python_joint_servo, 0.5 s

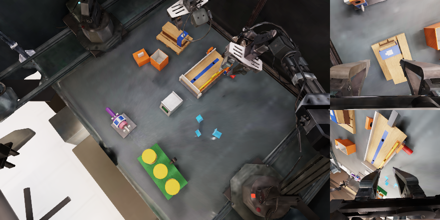R joints -43 23 -1 29 69 4, 232 -69 102, -32 31 -90, 45 -78 -43, 34. L joints 43 8 13 -2 66 57, 257 179 119, -1 -7 -100, -97 25 -1, 56. Camera -187 -190 793, 19 22 -96, 74 -67 -1
right.servo_j([-0.743, 0.408, -0.013, 0.509, 1.204, 0.078])
right.gripper.move(0.034)
left.servo_j([0.742, 0.134, 0.235, -0.040, 1.148, 0.996])
left.gripper.move(0.056)

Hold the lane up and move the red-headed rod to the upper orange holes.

right.servo_j([-0.966, 0.335, 0.302, 1.061, 1.053, -1.031])
left.servo_j([0.615, 0.457, -0.259, 0.069, 1.341, 1.573])
